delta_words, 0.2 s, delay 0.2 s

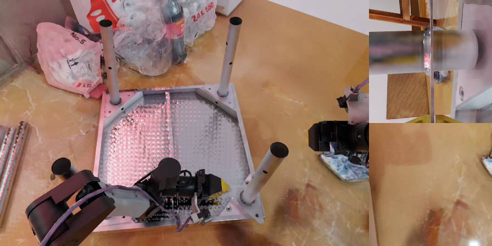R 353 527 295, -1 89 45, 100 1 -1, 94. L 111 709 239, 99 15 0, -15 99 -4, 2. Camera 831, 0 84 54, 100 0 0

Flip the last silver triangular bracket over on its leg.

R right 0 open 1 L right 1 down 14 away 3 tipnear 1 ccw 2 tipleft 1 close 2
